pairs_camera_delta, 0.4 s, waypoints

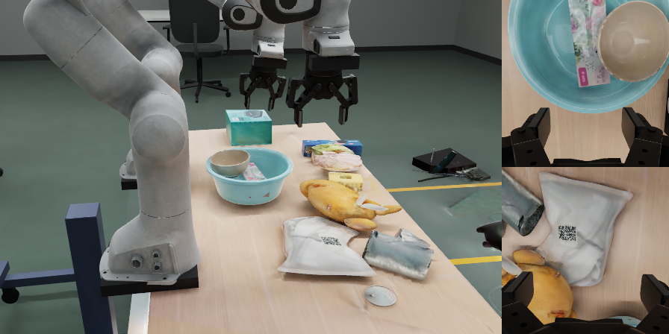R 148 -95 1003, 1 90 43, -99 7 -12, 85. L 24 -184 1404, -13 90 41, -98 -6 -17, 58. Camera 658, 1 -91 -41

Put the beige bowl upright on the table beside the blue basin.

L: position x=-15 y=+57 z=-18 rotation rx=-0.5 ry=-1.2 rz=+0.2 grip=-11
